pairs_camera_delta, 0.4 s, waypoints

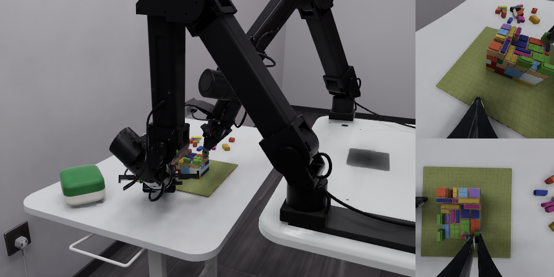R 0 25 948, -39 80 46, 39 -31 87, 7. L -105 103 885, 0 25 97, 100 -1 1, 0. Camera 409, 0 -94 -34

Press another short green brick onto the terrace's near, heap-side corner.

R: position x=+9 y=+13 z=+6 rotation rx=+0.5 ry=+0.7 rz=-3.0 grip=-6 | L: position x=+4 y=+14 z=-2 rotation rx=-2.7 ry=-0.3 rz=-1.9
